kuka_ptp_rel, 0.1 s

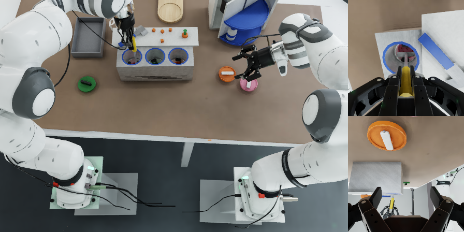R joints 16 -6 -23 -140 56 109 47, 429 -254 130, -7 81 -58, -100 -8 0, 87. L joints -11 2 -15 -112 -6 107 -110, 486 180 175, -15 -7 -99, 99 -1 -15, 18. Camera -187 -27 1094, 37 1 -93, 6 -100 1

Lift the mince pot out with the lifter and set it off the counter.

R: GRIP(87.6)
L: PTP_REL {A1 -0.14, A2 -1.05, A3 -0.26, A4 -1.25, A5 0.34, A6 1.07, A7 -0.52}
L: GRIP(0.2)
